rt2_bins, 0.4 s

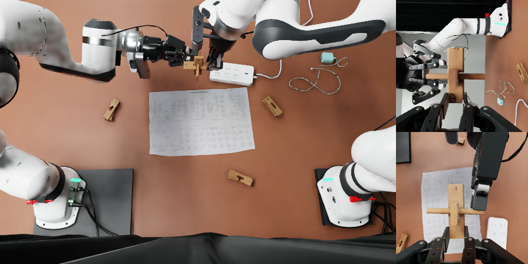R 332 -22 329, -2 22 -98, 100 -2 -3, 27. L 371 28 317, -19 -98 0, -3 0 -100, 27. Camera -165 29 1102, 33 -1 -94, -1 -100 1

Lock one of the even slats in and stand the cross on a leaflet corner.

0 134 128 126 128 128 128 255 128 128 128 128 128 128 254
